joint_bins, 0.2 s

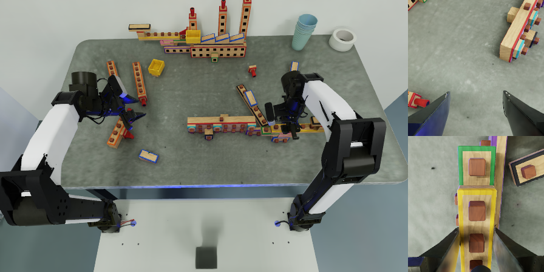R joints 4 96 73 -64 2 -87, 311 -292 76, 1 -4 -100, 100 1 1, 31. L joints 2 78 63 -43 37 56, 334 212 179, 43 -59 -69, -86 -49 -12, 53. Camera -125 -9 823, 48 1 -88, -1 -100 -1

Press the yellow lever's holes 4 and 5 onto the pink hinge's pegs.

128 128 130 127 129 128 157 128 128 128 128 128 128 155
